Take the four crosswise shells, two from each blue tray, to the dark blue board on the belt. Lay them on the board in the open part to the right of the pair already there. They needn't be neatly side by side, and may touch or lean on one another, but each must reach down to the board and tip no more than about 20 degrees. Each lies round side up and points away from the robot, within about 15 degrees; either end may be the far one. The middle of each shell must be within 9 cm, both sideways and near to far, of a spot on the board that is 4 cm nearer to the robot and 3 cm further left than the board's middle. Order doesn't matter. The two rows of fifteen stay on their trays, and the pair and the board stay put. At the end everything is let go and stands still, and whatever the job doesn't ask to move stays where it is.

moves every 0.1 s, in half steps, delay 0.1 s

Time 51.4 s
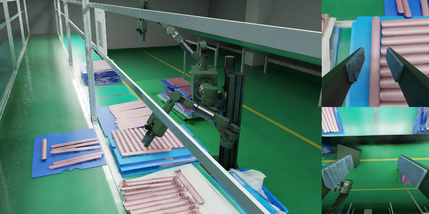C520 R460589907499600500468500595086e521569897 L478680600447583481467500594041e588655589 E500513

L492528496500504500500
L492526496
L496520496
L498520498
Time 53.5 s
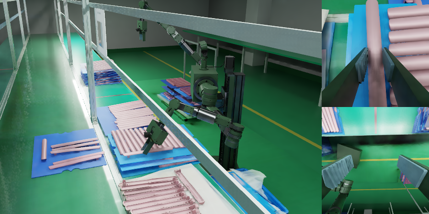C520 R460589907499600500468500595086e521569897 L477687596448583482469501595026e590655589 E500513

L427434464
L415440460
L415440462
L415438462
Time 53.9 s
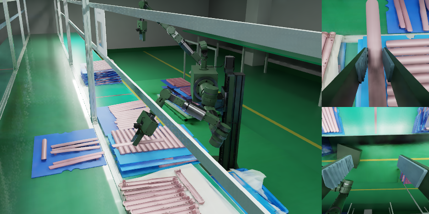C520 R460589907499600500468500595086e521569897 L463672589447583482469500595026e572654588 E500513

L413438460
L413438460
L415438462
L451464479
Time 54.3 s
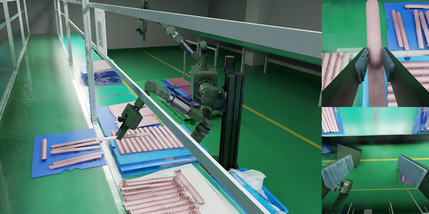C520 R460589907499600500468500595086e522569897 L445660579447583483469500595026e553649590 E500513

L486488498
hold
hold
hold
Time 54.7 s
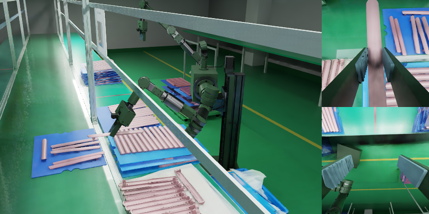C520 R460589908499600500468500595086e522569897 L440657580446583483470500595026e544646592 E500513

hold
L482504507e486496504
L435520524e452492516
L378544550502502498490e411488533
L336572577e379488551
L316594599e364498571
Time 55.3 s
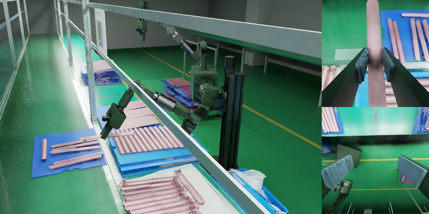C520 R459589907499600500467500595086e521569897 L424663584447583483469499595026e534645596 E500513

L319612615e360510588
L335620624e368522599
L365614620498504500490e390528597
L403594601e420526582
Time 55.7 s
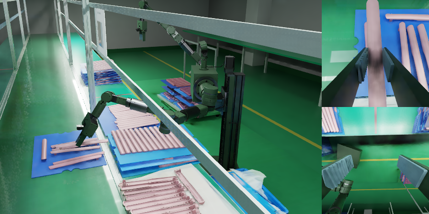C520 R460589908499600500468500595086e522569897 L387685608447583484470499595025e507647613 E500513

L444560566e453518553
L479524529e483508523
L496504504
hold
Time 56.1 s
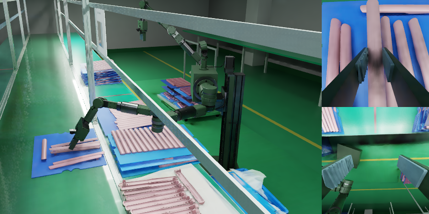C520 R461589908499600500468500595086e522569897 L375696621447583484472500596025e496650624 E500513

hold
hold
hold
L502512498
L502524496
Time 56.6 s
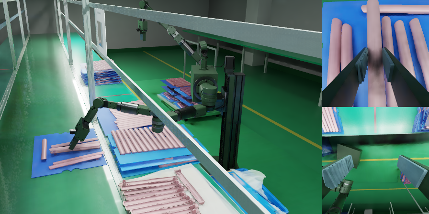C520 R460589908499600500468500595086e522569897 L376696620447583484472500596025e496650624 E500513

L502528492
L502518496
L502516498
L500518500
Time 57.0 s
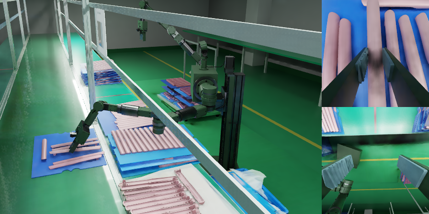C520 R460589908499600500468500595086e522569897 L376700619447583484471500596025e497652623 E500513

L500516500
L500510500
L500504498498500500514
L500502498498500500509
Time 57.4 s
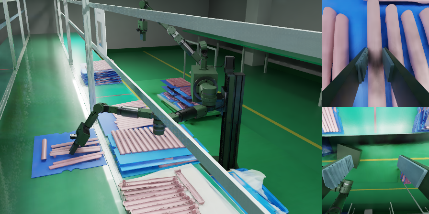C520 R460589908499600500468500595086e522569897 L376703619447583484471500596029e497653623 E500513

hold
hold
hold
hold
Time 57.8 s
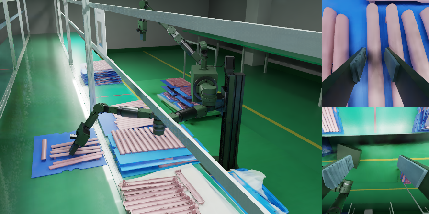C520 R460589908499600500468500595086e522569897 L376703619447583484471501596034e497653623 E500513

hold
L500466500
L500436500
L516412507500500502507
L534406513500500500507
L547408516
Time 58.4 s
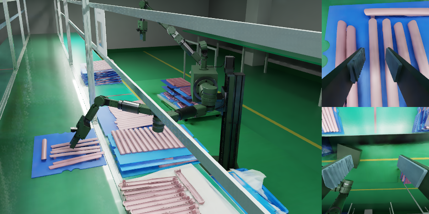C520 R460589908499600500468500595086e522569897 L378690621447583483472501596040e498648622 E500513

L555416516
L534452509
L510484500
hold
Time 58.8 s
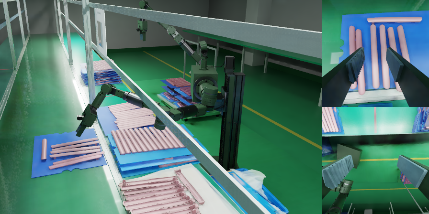C520 R460589908499600500468500595086e522569897 L387677623446583484472501596041e503643617 E500513

hold
hold
hold
hold
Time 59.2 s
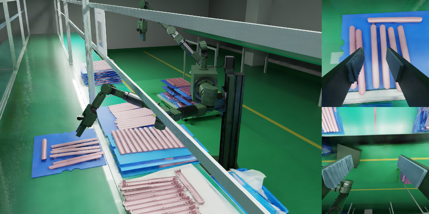C520 R460589908499600500468500595086e522569897 L387677623446583484472501596041e503643617 E500513

hold
hold
hold
hold
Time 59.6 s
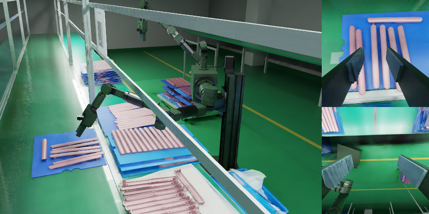C520 R460589908499600500468500595086e522569897 L387677623446583484472501596041e503643617 E500513

hold
hold
hold
hold
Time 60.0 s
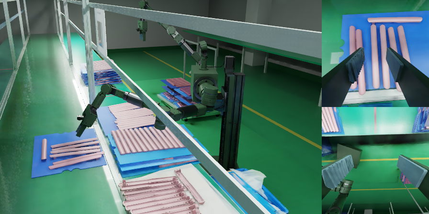C520 R460589908499600500468500595086e522569897 L387677623446583484472501596041e503643617 E500513

done
